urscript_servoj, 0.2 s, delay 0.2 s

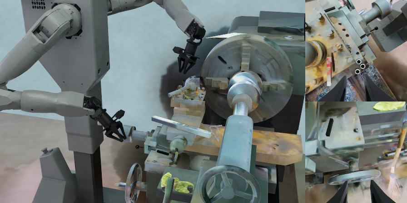R joints 42 -30 4 129 -41 -27 -35, 343 -295 993, 75 -13 -65, -16 -99 1, 30. L joints 100 41 -111 -96 37 10 67, 550 54 1228, -24 -38 -89, -84 54 0, 25. Torso joints -95. Base. Camera 905 -1743 1896, -25 87 -42, 96 28 0
servoj([0.7278, -0.5294, 0.0729, 2.2567, -0.7095, -0.4751, -0.6124]) # right
rq_move(170) # right
servoj([1.7462, 0.7163, -1.9437, -1.6684, 0.6467, 0.1797, 1.1716]) # left
rq_move(185) # left
set_torso([-0.095])
set_base([0.000, 0.000, 0.0000])

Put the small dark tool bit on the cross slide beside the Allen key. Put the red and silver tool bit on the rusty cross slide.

rq_move(171) # right
rq_move(187) # left
set_base([0.020, 0.002, 0.0000])
